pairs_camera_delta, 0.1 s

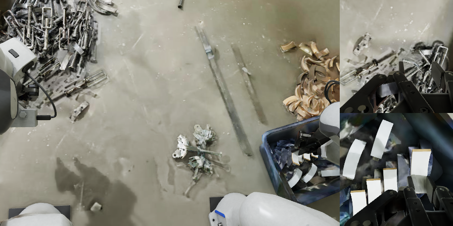R 418 123 1052, -40 40 82, -89 -40 -23, 23. L -388 -33 811, -20 22 96, -98 0 -20, 44. Camera 1046, 20 -22 -96

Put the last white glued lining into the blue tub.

R: position x=+6 y=+0 z=+30 rotation rx=-0.3 ry=-0.7 rz=-1.3 grip=-23 | L: position x=+0 y=+0 z=+0 rotation rx=-0.1 ry=+0.0 rz=-0.1 grip=-1
